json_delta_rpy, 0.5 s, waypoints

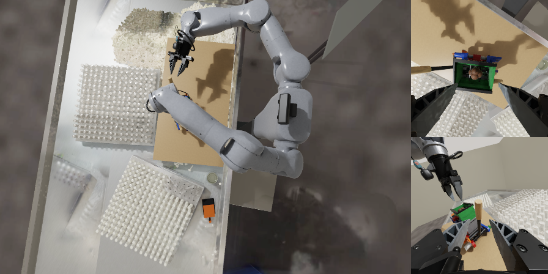R 524 -187 251, 26 95 -15, 90 -29 -33, 39. L 485 11 285, -1 -4 -100, -50 87 -3, 81. Camera 334 175 1167, 1 -7 -100, -99 -10 0

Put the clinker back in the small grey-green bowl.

{"right": {"position": {"x": -0.3, "y": -0.2, "z": 0.5}, "rotation": {"roll": 0.1, "pitch": -0.4, "yaw": 0.0}}, "left": {"position": {"x": -3.9, "y": -14.2, "z": 1.1}, "rotation": {"roll": 3.5, "pitch": -0.4, "yaw": -6.8}}}
